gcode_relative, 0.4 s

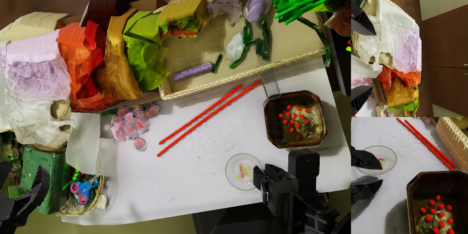R 210 -134 22, 33 48 -81, -11 -84 -54, 20. L 372 331 252, 79 -22 -58, -27 -96 -1, 94. Camera 394 -284 855, -1 37 -93, -24 -90 -36

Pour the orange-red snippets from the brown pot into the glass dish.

T1 G91 G1 X-2.3 Y-4.3 Z13.6 A0.0 B0.0 C0.0 S22.3
